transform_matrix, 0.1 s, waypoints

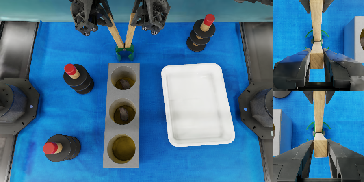R 218 14 220, -1 61 -79, 100 2 0, 16. L 215 83 222, 1 -62 -79, -100 -2 0, 16. Camera -136 -2 676, 29 1 -96, 2 -100 -1
right matrix: -0.014 1.000 -0.010 0.218 0.791 0.017 0.612 0.014 0.612 0.001 -0.791 0.220; gripper: 0.016
left matrix: 0.013 -1.000 0.009 0.215 -0.788 -0.015 -0.615 0.083 0.615 0.001 -0.788 0.222; gripper: 0.016

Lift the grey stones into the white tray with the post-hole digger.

right matrix: -0.013 1.000 -0.012 0.218 0.789 0.018 0.614 0.014 0.614 -0.001 -0.789 0.220; gripper: 0.000
left gripper: 0.000
